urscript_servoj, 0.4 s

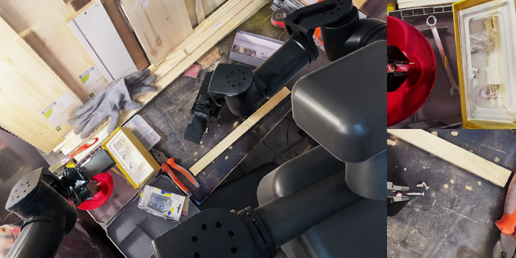R joints -63 -9 105 -102 12 56 66, 308 70 44, -2 2 -100, 75 66 0, 9. L joints -75 94 -116 -112 11 19 -43, 263 463 51, 3 -14 -99, -99 -17 -1, 10. Camera 63 232 956, 24 -12 -96, -44 -90 0
servoj([-1.0951, -0.1534, 1.8379, -1.7755, 0.2045, 0.9728, 1.1500]) # right
rq_move(233) # right
servoj([-1.3022, 1.6490, -2.0259, -1.9513, 0.1925, 0.3397, -0.7481]) # left
rq_move(230) # left

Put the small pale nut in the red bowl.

servoj([-1.0836, -0.1423, 1.8413, -1.7574, 0.2087, 0.9700, 1.1435]) # right
rq_move(235) # right
servoj([-1.2970, 1.6368, -2.0320, -1.9456, 0.1964, 0.3486, -0.7456]) # left
rq_move(200) # left
